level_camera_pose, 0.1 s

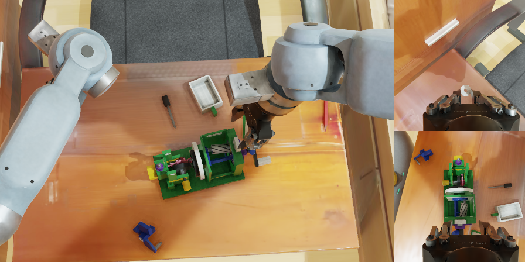R 73 950 304, -24 97 -3, -22 -3 97, 50. L -267 1042 443, -30 92 26, 65 0 76, 20. Camera 1099, 0 95 31, 100 0 0
R518738326476597497478497597050 L433760361470592526565500576020

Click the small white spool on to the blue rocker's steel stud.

R512739319471596496492502600049 L433760361470592526565500576009
